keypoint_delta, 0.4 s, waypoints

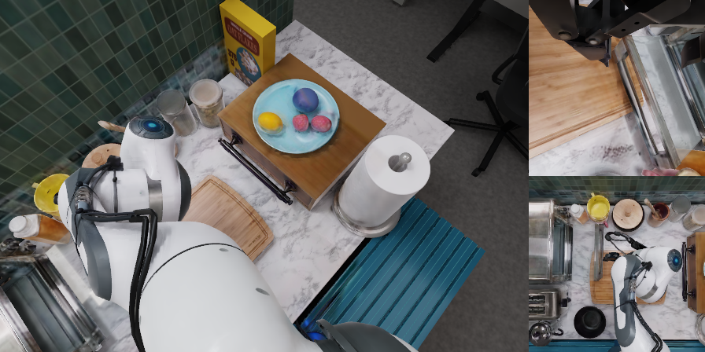R -321 758 108, -36 86 -36, -82 -47 -32, 85. Camera 943, 0 93 35, 100 0 0

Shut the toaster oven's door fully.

R489603508417477468494416441
